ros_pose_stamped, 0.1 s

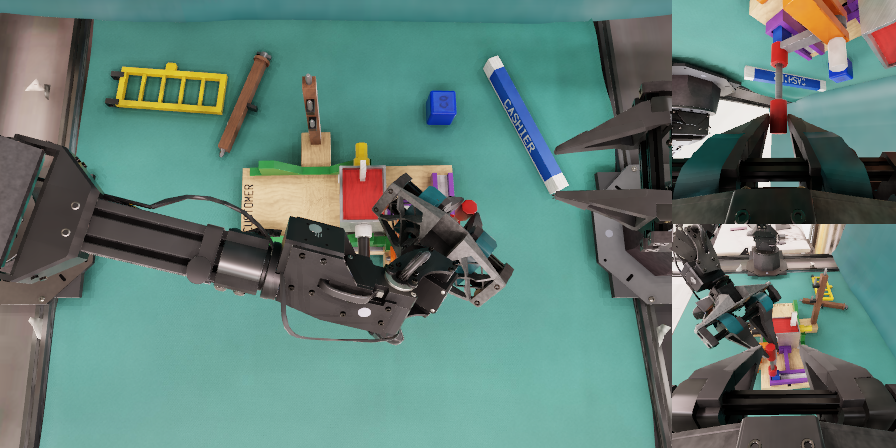R 16 -215 248, 8 93 -37, 100 -8 1, 36. L -2 -137 152, 52 -50 -69, 69 72 0, 18. Camera -130 10 673, 22 0 -98, 0 -100 0
right_pose: {position: {x: 0.0163, y: -0.2150, z: 0.2482}, orientation: {x: -0.606, y: -0.562, z: -0.416, w: 0.379}}
right_gripper: {position: 0.0355}
left_pose: {position: {x: -0.0021, y: -0.1372, z: 0.1518}, orientation: {x: 0.344, y: 0.852, z: -0.147, w: 0.365}}
left_gripper: {position: 0.0176}

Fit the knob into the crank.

right_pose: {position: {x: 0.0163, y: -0.2150, z: 0.2480}, orientation: {x: -0.606, y: -0.562, z: -0.417, w: 0.379}}
right_gripper: {position: 0.0365}
left_pose: {position: {x: 0.0038, y: -0.1362, z: 0.1437}, orientation: {x: 0.346, y: 0.853, z: -0.142, w: 0.363}}
left_gripper: {position: 0.0000}
